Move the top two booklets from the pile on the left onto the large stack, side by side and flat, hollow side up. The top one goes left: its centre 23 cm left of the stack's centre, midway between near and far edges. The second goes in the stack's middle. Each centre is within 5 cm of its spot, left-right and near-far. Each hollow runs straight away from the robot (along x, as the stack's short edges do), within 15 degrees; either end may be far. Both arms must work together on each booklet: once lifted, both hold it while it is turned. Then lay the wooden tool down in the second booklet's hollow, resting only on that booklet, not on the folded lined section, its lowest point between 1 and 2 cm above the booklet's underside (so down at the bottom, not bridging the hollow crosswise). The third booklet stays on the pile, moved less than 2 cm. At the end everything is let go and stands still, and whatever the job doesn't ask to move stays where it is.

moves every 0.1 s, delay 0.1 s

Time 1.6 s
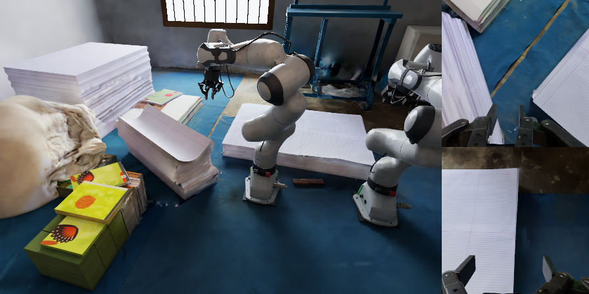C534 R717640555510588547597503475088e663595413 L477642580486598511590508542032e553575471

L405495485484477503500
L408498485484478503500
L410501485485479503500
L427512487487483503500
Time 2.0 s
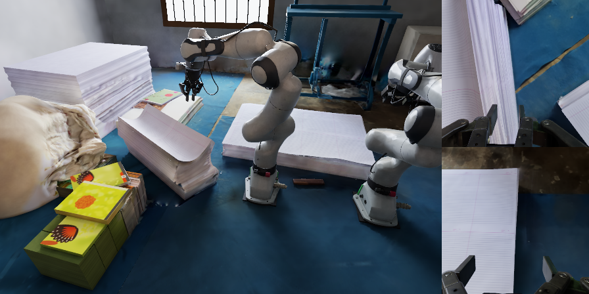C534 R717640555510588547597503475088e663595413 L451642575484599496579515560032e547568491

L442522489489488502500
L464524493493493502500
L478521496496496502500
L488510499
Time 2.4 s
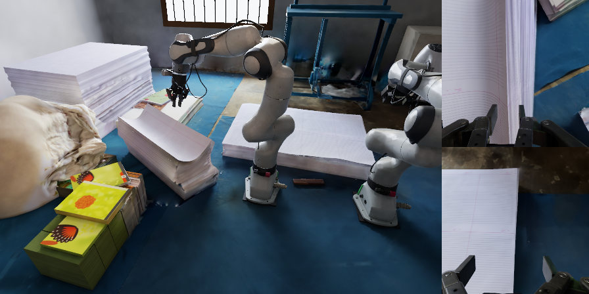C534 R717640555510588547597503475088e663595413 L436649571484597484571523567032e540566506

L492501500
L494497500
L494496500
L495496500
L495496501
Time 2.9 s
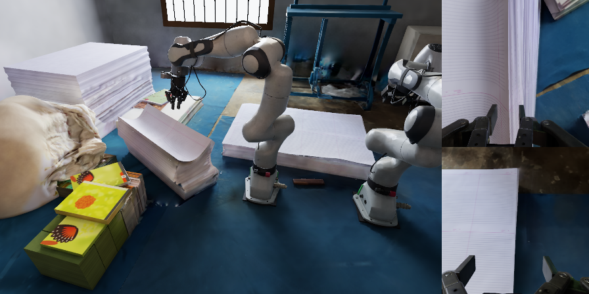C534 R717640555510588547597503475088e663595413 L434652571484597482570524567032e539567509

L496497500
L497497500
L498498500
L499498500
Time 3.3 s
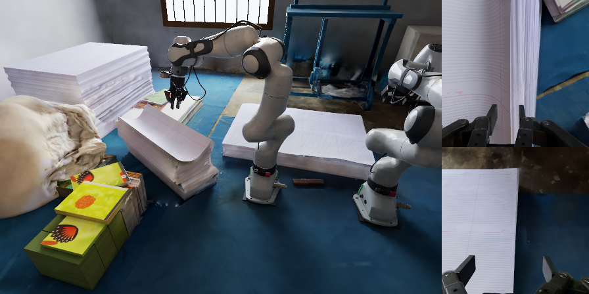C534 R717640555510588547597503475088e663595413 L433651571483597483569524568032e539567509

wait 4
L499505499
L499510498
L497524496
L495538495500499500500
